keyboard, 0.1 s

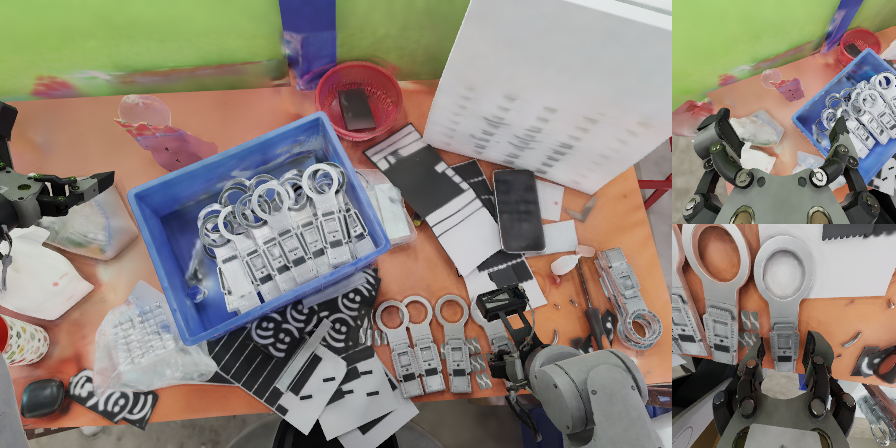R 286 841 39, -6 97 22, 96 0 29, 55. L -342 559 261, 20 60 78, 96 3 -27, 121. Camera 851, 0 95 30, 100 0 0

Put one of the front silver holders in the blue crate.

R> x1
